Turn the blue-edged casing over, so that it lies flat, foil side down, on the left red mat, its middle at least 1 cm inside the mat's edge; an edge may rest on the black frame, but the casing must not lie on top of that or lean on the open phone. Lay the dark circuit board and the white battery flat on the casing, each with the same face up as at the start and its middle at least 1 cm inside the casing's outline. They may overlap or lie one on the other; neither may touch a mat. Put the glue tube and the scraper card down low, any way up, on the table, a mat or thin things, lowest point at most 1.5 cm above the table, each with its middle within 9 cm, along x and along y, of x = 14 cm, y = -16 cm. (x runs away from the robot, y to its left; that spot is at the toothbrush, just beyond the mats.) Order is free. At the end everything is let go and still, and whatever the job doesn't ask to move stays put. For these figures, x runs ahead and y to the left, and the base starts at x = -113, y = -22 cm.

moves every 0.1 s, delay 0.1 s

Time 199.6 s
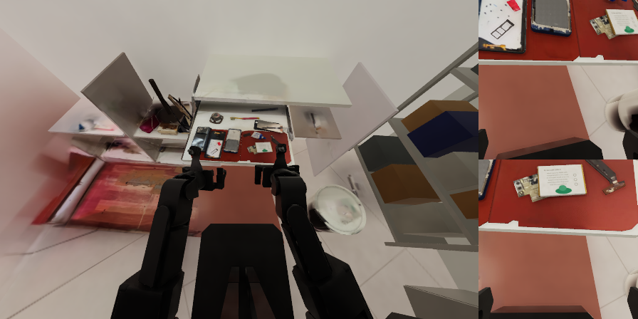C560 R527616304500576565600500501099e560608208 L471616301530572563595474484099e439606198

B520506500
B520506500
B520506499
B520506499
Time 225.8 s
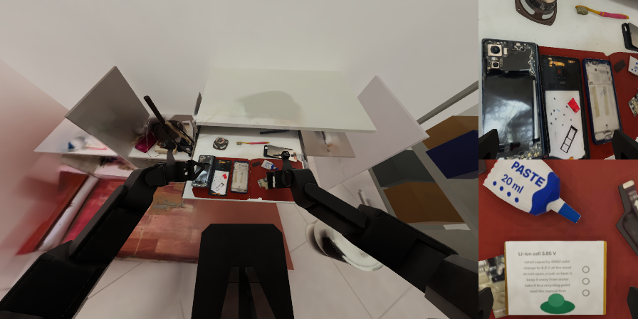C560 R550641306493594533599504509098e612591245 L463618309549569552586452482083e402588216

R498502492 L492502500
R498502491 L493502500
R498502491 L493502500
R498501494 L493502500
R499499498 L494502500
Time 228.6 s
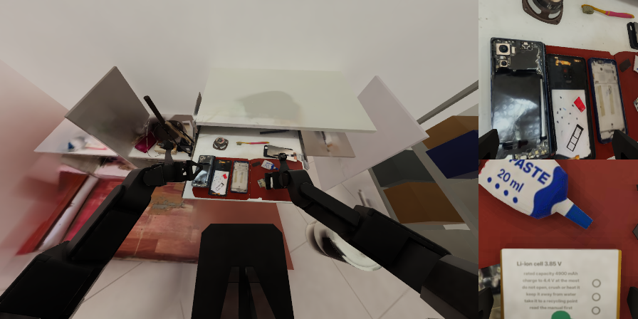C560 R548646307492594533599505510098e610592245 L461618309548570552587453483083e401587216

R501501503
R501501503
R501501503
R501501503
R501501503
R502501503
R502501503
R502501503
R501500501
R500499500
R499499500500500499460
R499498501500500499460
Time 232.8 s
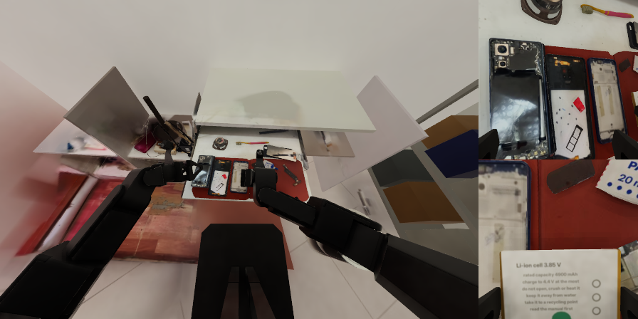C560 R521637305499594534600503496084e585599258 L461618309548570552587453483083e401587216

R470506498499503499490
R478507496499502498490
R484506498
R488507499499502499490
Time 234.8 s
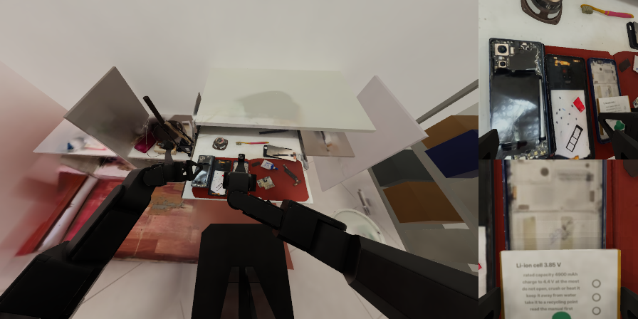C560 R506643304503594534600500491084e567603257 L461618309548570552587453483083e401587216

hold
hold
hold
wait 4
R500499500500500500516
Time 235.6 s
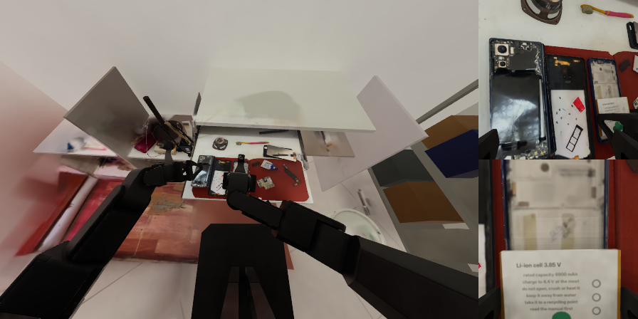C560 R506644304503594534600500491084e567603257 L461618309548570552587453483083e401587216

R500499500500500500516
R500499500500500500514
hold
hold
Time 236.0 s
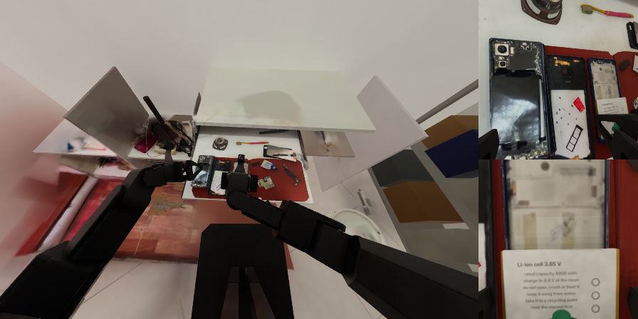C560 R506644304503594533600500491098e567603257 L461618309548570552587453483083e401587216

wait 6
R500494501
R500489501
R506484503501496501495
R511479506503493501495
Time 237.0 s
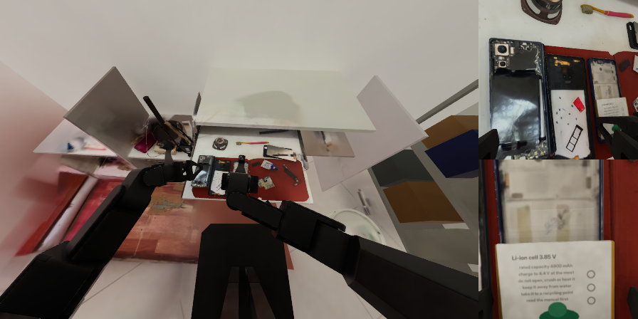C560 R506643302504595531600499490097e568603257 L461618309548570552587453483083e401587216

R527480510504489501500
R535486511503485501500
R541489509502484501500
R539489510503485501500
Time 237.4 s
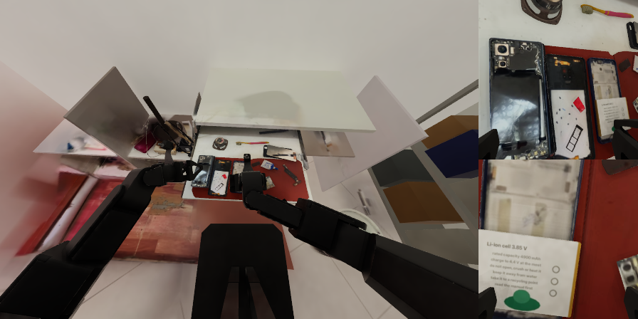C560 R515641302497595530600500508093e581601258 L461618309548570552587453483083e401587216

R526488510504491501500
R521491508503493501500
R515494506502491502500
R522496506503493500500
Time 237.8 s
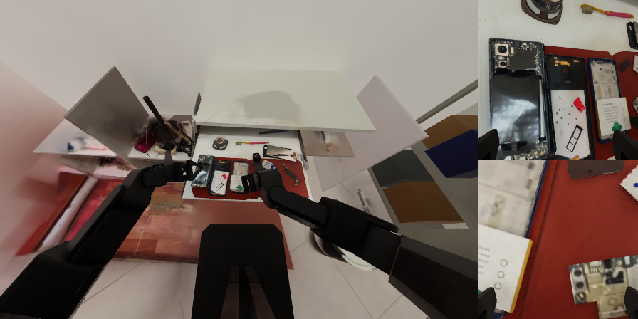C560 R525641303492595530597501524093e595596257 L461618309548570552587453483083e401587216

R521498506502495500500
R512496503501495501500e517488505
R509495503501496501500e514489505
R509495504502496500500
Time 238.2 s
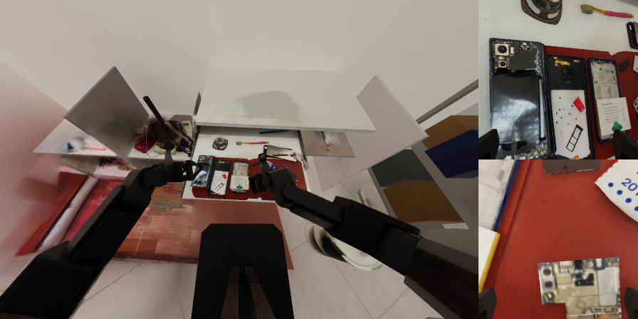C560 R532642304489595530595501530093e603593256 L461618309548570552587453483083e401587216

R507495506502497500500
R507495505502497500500
R508496506502497500500
R508496505501497500500
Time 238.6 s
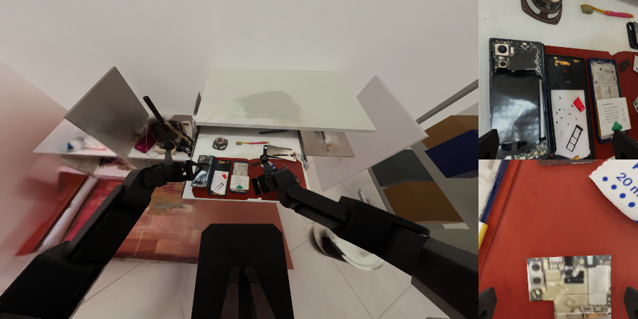C560 R534643304489595530594501534093e606591255 L461618309548570552587453483083e401587216

R506495505
R504494506
R502493507
R502493506
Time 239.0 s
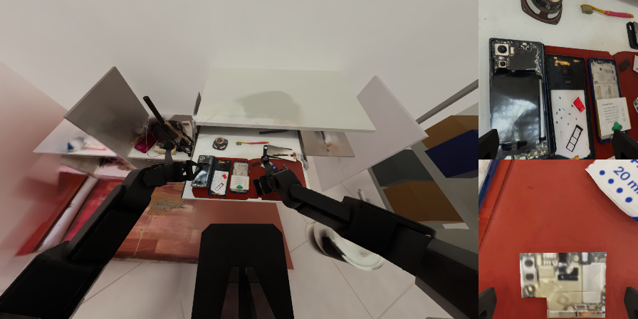C560 R535644303488595529593500536093e607590255 L461618309548570552587453483083e401587216

R502493507
R502494506
R500495503
R499497501
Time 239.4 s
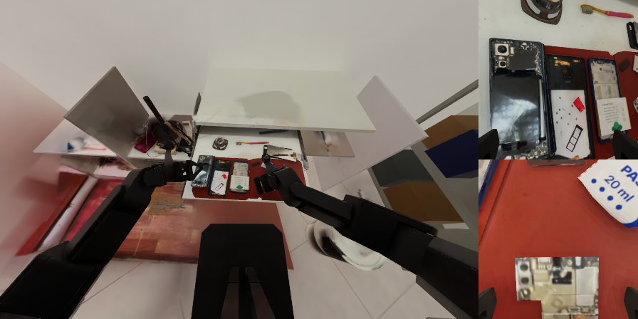C560 R536643305488595530593500536093e608590256 L461618309548570552587453483083e401587216

R500498500
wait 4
R498502502
R496505503500499500500
R497505502
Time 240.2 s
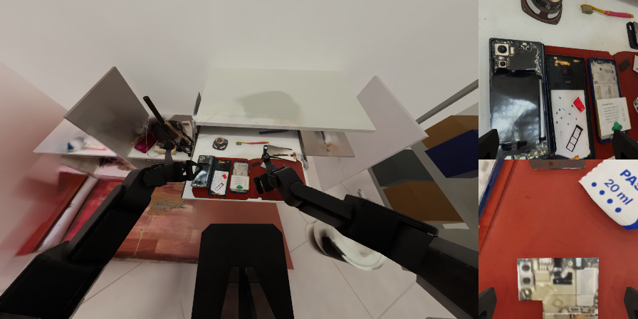C560 R535642305487594531593501537093e608590256 L461618309548570552587453483083e401587216

R499508501
R499512500
R499512499
R499512498
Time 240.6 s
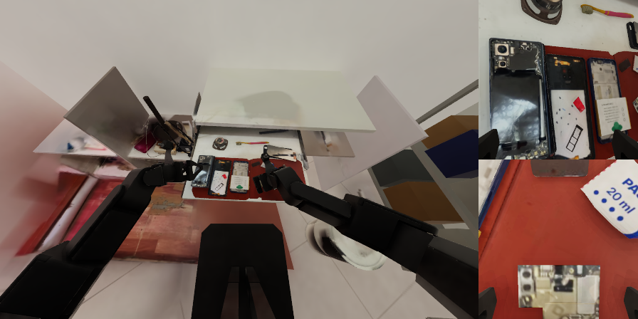C560 R535643306487594532593500538093e608590256 L461618309548570552587453483083e401587216

R499512497
R500512496
R499512496
R499510496
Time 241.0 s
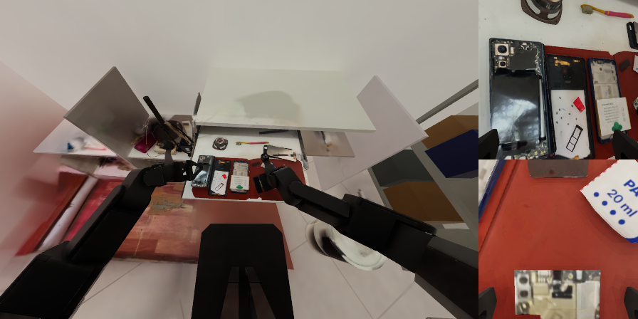C560 R535644307487594532593500538093e607590256 L461618309548570552587453483083e401587216

R499509495
R499508495
R499508495
R499508495
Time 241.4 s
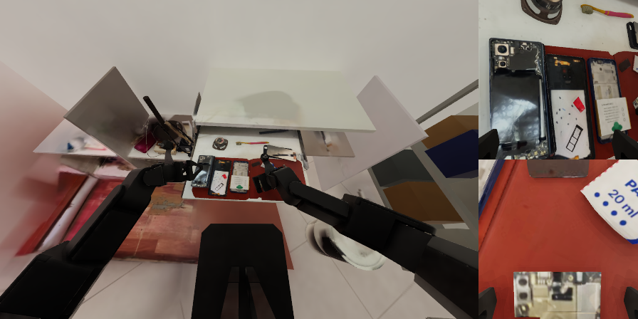C560 R535645307487594532593500538093e607590256 L461618309548570552587453483083e401587216

R499507495
R500505495
R500504495
R500502497
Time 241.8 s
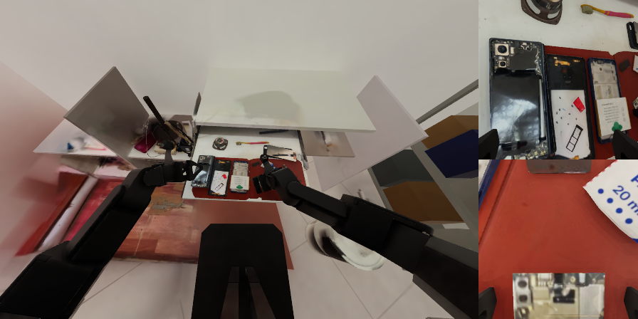C560 R535646306487594531593500537093e606591256 L461618309548570552587453483083e401587216

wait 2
R500500500
R500499500
R500499500500500500460
R499499500500500501460
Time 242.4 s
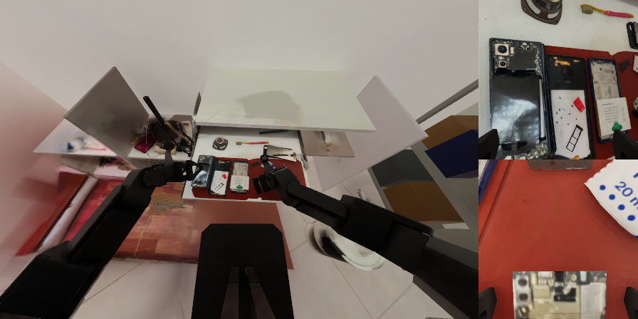C560 R535646306488594531593500537087e606591256 L461618309548570552587453483083e401587216

R499499500500499501460
R499499499500499500460
R500499499500500500460
R500499500500500500460
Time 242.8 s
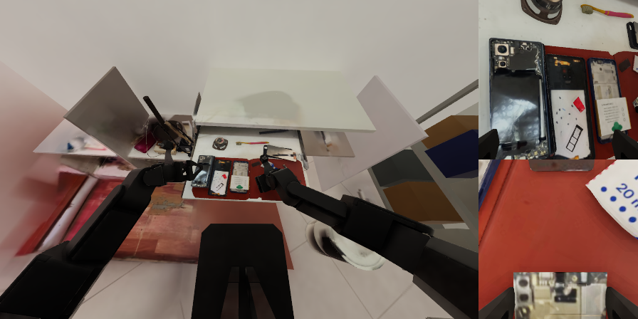C560 R534646306487594531593501537065e606591256 L461618309548570552587453483083e401587216

R500499500
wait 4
R500495500
R500491501
R497484503500501500490
R494477507502502501490
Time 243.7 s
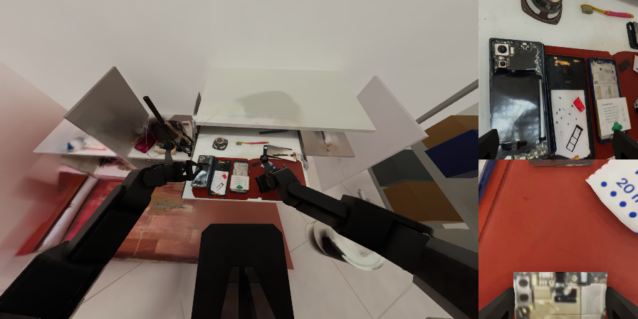C560 R535646305488595529593500536065e606591256 L461618309548570552587453483083e401587216

R482473515503505502490
R472472523504508502490
R462478529504510503490
R464487529503512501490
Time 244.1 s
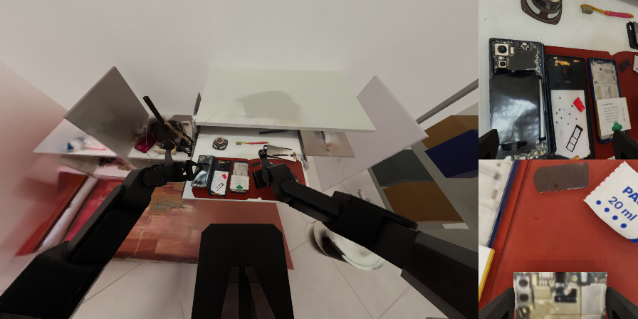C560 R529639309491595531597501526065e600593260 L461618309548570552587453483083e401587216

R480496522501510499490
R480498523501509499490
R481498526501513499490
R478496526502510499490e467494526
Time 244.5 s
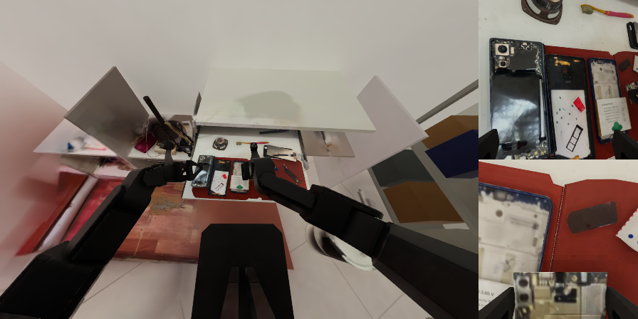C560 R520639315496595532599501510065e586595266 L461618309548570552587453483083e401587216

R478495523502508500490e471492524
R488498522502508498490
R488501519501508498490
R489498515501505499490
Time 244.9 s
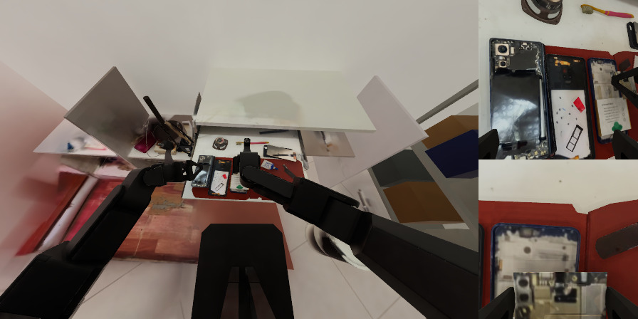C560 R511640320500595532600501498065e575595272 L461618309548570552587453483083e401587216

R495498517502504500490
R500500517503504499490
R499502512501504499490e494494509
R496501509e493494509
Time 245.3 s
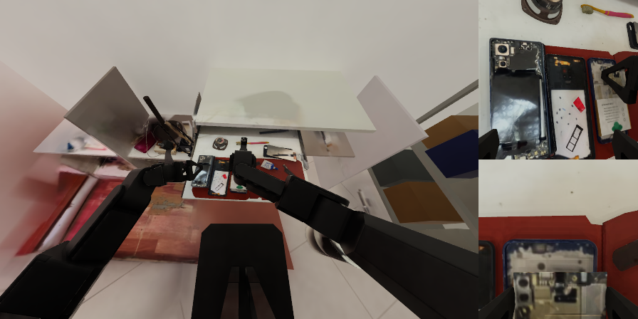C560 R509642323502595532600501492065e569595272 L461618309548570552587453483083e401587216

R498499511
R500500510
R500500507
R501499506
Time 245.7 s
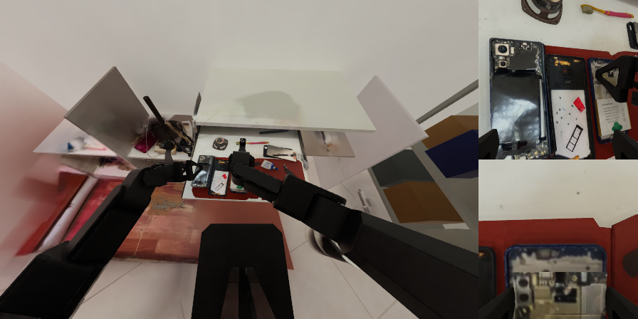C560 R508644324503594533600500492065e568595273 L461618309548570552587453483083e401587216

R501499506
R500498505
R500498504
R500497504
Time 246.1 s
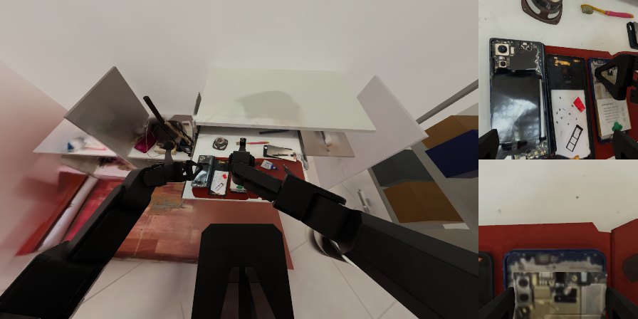C560 R508644325503594533600500492065e567595273 L461618309548570552587453483083e401587216

R500497504
R500497504
R500497503
R500498503
R500498503
R500498502
R500498502
R500498502
R500498502
R500498502
R500498501
hold
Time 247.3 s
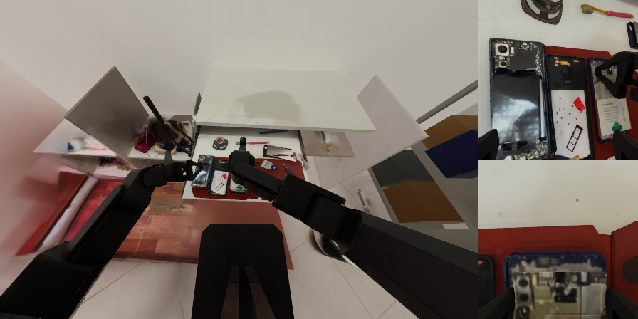C560 R508644325503594533600500491065e567595273 L461618309548570552587453483083e401587216

hold
hold
R500499500500500500517
R500499500500500500517
R500499500500500500515
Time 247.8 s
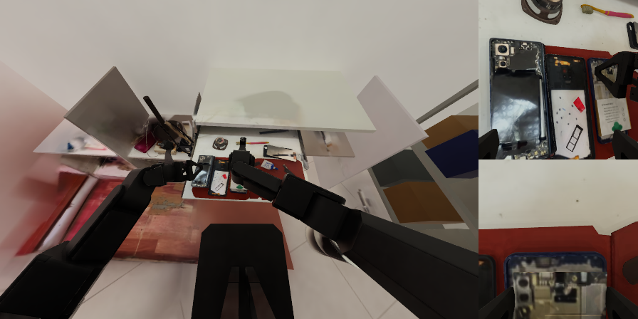C560 R508644325503594533600500491072e567595273 L461618309548570552587453483083e401587216

hold
hold
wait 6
R500492500
R500484500
